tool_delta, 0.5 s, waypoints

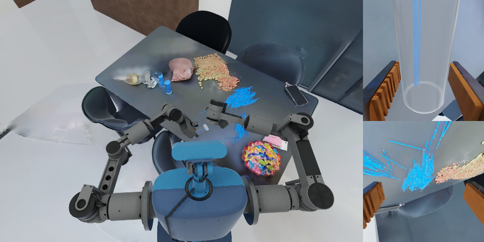R 199 954 618, 30 72 62, -65 -33 69, 66. L 59 1058 544, 53 85 -3, 26 -19 -95, 38. Camera 1114, -2 86 51, 100 2 0

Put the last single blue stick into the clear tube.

R500500500500501500501 L492481497515486534487
